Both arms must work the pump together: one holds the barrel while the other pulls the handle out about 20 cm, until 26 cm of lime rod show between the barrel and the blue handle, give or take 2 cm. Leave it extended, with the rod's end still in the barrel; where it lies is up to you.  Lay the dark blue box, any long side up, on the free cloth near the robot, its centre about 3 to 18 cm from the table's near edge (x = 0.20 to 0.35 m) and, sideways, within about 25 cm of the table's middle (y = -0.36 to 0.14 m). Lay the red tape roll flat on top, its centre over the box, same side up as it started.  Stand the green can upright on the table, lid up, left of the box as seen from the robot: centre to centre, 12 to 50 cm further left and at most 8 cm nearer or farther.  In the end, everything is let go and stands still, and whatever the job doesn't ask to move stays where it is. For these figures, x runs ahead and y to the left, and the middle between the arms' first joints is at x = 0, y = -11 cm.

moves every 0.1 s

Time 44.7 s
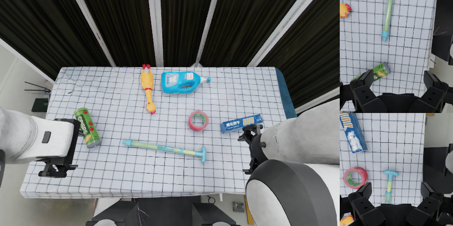C568 R559615260499600498497498400085e556529143 L432612264500600501501501400085e432530145

R495512502 L508512503500501500500
R489523503500502500500 L517524507500502500500
R489523504 L517523507
R490520504 L516522508500501500500
R490519504501502500500 L516521508500502500500
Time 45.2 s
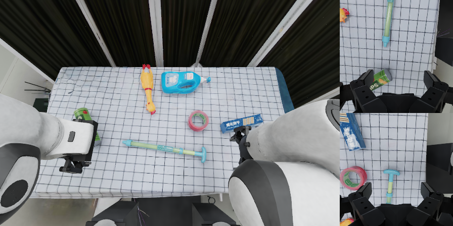C568 R555623261499600498496498400085e556528146 L438620267500600500498500400085e432528150

R487526504 L521528508
R487529505500502500500 L521530509500502500500
R488527506500502500500 L519526509501503500500
R488525505501502500500 L519526508
R486527504501502500500 L520528508500502500500
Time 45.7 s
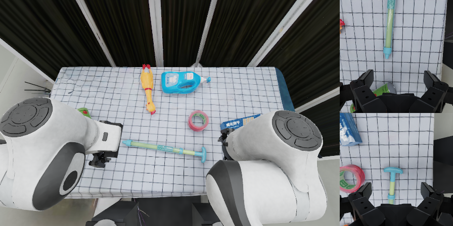C568 R549638263500600499492499400085e555525156 L449636271500600500493500400085e433524163

R486527504501502500500 L521528509
R488527505500502500500 L520527509500502500500
R487527505500502500500 L520528509500502500500
R488527504500502500500 L520528509500502499500
R487526504501502500500 L520527509500502499500
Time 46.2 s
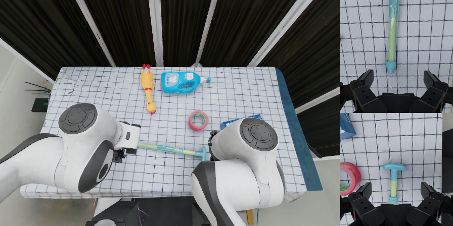C568 R543651265500600499489499401085e554522169 L459650274500600500489500401085e435522179

R489527504501502500500 L519528508500502500500
R490525504500502500500 L517526508
R492522503 L515524507500502500500
R494516503500501500500 L511517506
R496512503 L506513504
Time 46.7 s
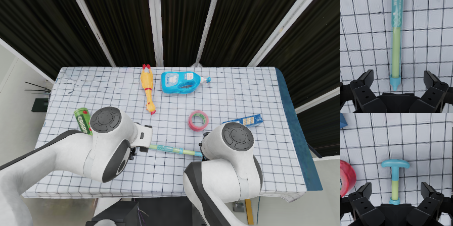C568 R539662266500600499486499401085e553522181 L466661277500600500486500401085e438523193

R497511501501501500500 L504512502500501501500
R498512501 L504513502
R499510501 L504510502
R499507501500501500500 L503507503
R499506501 L503507501
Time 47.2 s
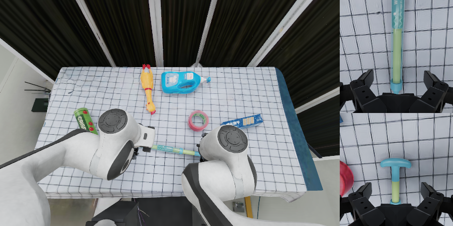C568 R538666267499600500485500401085e553522186 L467666278499600500485500401085e439524198

R499506501 L503508502500501500500
R499507501 L503509502
R499506501 L502506502
R500503501 L501503501
hold
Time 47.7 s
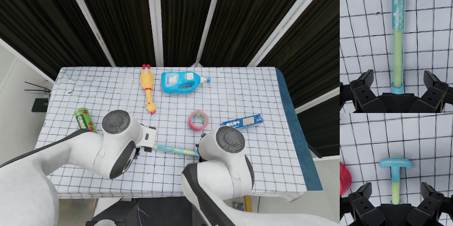C568 R537669267499600500485500401085e553523190 L468669278499600500484500401085e440525202

hold
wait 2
R500509501500501499465 L501509501500500500473
R500518501500501499465 L501518501500500500473
R500524501500500500469 L501524501500500500477
R501523502500500501478 L500523502500500500487
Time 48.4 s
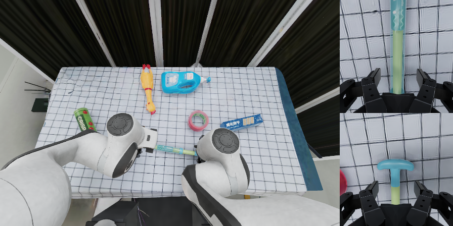C568 R537676267500600500484500401058e553524197 L468676278499600499484499401060e441527208

R501517502500500500487 L499517502
R500516501 L500515501
R500515501 L500514501
R500514501 L500514501
R501509501 L499510501
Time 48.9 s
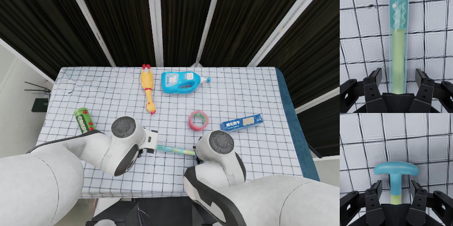C568 R537683267500600500484500401050e554527207 L468683278499600499484499401058e442530216

R500503500500500500460 L499504501501500500460
R500500500500500500460 L500500501501500500460
R500500500500500500460 L500500499500500500460
R500501500500500500463 L499501499500500500460
R500501500500500500473 L499501499500500500466
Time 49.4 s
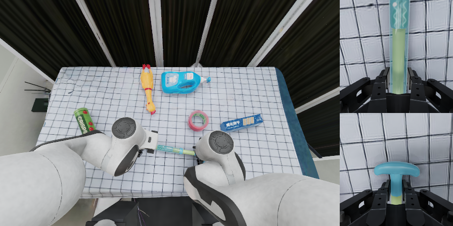C568 R537684267500600500484500401019e554527207 L468684279500600500484500401029e442530216

R500501500500500500481 L499501500500500500471
R500492500500500500481 L499492500500500500471
R500483500500500500481 L499483500500500500471
R500484500 L499484499
R500493499 L500493498
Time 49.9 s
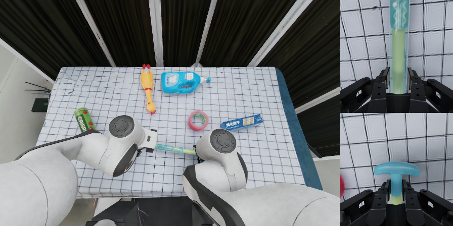C568 R537679268500600500484500401019e553525202 L468679279499600501484500401029e441528212

R500503498 L501502498
R501503500
hold
hold
hold
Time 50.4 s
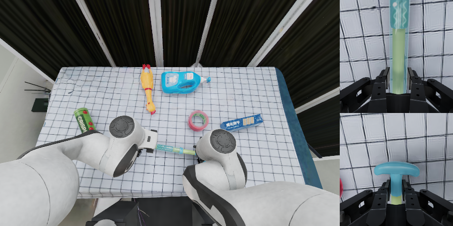C568 R537680267500600500484500401019e553526203 L468680279500600500484500401029e441528213

hold
R510500500
R520500501500499500490 L500500500499499500490
R532500502500498500490 L499500500499497500490
R535499503501497500490 L499500500500497500490
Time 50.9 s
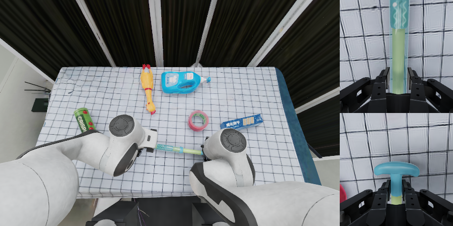C568 R547680268500600500486500401019e555525202 L468679279500600499486499401029e441528212

R522499502
R522500502500498500490 L500501500500498500490
R526500503500498500490 L500501500500498500490
R525500502
R525501502500498501490 L501501500500498500490
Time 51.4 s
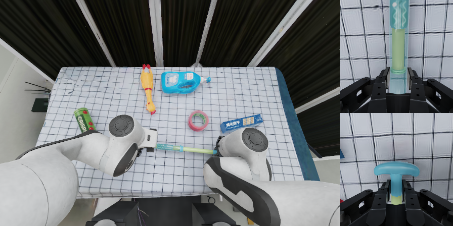C568 R560679269500600500489500401019e559525202 L468679279500600500488500401029e441528212

R524501504
R523501504 L500501500500498500490
R526501504500498500490 L499501501500498500490
R525500504 L500501500500497500490
R524500502
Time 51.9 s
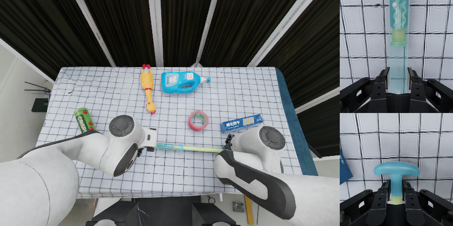C568 R573679270500600500491500400019e562526203 L468680279500600499491499400029e441528213

R526501502499498500490
R524501504 L499500500500498500490
R523501503
R524504502 L500503500
R520507503500498500490 L501506500
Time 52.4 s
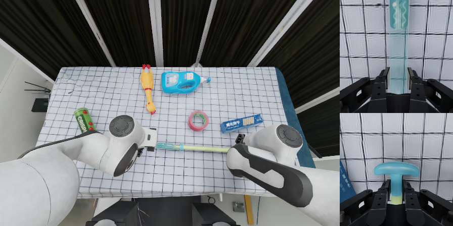C568 R585680271500600500493500400019e566527205 L468680278500600499493499400029e441528213

R518510503 L501509500500499500490
R511512501 L500511501
R498507501501500500531 L500506501501499500529
R497501501501500500531 L500501502501499500529
R499498500500500500530 L500497501500499500529
